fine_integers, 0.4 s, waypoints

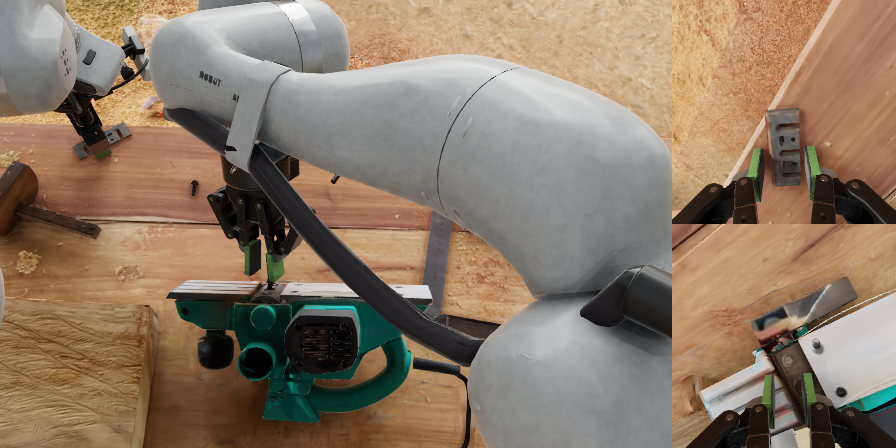R 457 77 101, -62 -6 -78, -35 -87 34, 27. L 677 349 12, -2 0 -100, -84 -54 2, 40. Camera 174 -15 865, 41 1 -91, 4 -100 0
45678,7735,10115,26974,-6686,-9160,2688,67734,34898,1185,27515,-14961,-329,4009

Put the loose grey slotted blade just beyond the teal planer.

44621,6941,10365,26936,-6509,-9261,2589,67977,34480,962,27693,-14800,-57,4028
